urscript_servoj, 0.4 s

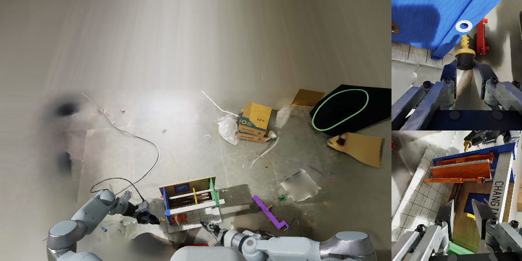R joints -17 34 -80 117 -37 -22 2, 294 3 227, 44 68 -58, 41 42 81, 26. L joints 17 -38 66 -55 -55 -7 68, 326 233 126, -21 -77 -61, -85 -17 51, 20. Camera 41 14 1564, 50 2 -87, 1 -100 -2
servoj([-0.3030, 0.5958, -1.4050, 2.0410, -0.6389, -0.3892, 0.0268]) # right
rq_move(190) # right
servoj([0.2930, -0.6568, 1.1531, -0.9663, -0.9654, -0.1207, 1.1813]) # left
rq_move(204) # left

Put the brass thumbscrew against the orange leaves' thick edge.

servoj([-0.3217, 0.6723, -1.4446, 2.0124, -0.9729, -0.5238, -0.0955]) # right
rq_move(191) # right
rq_move(255) # left
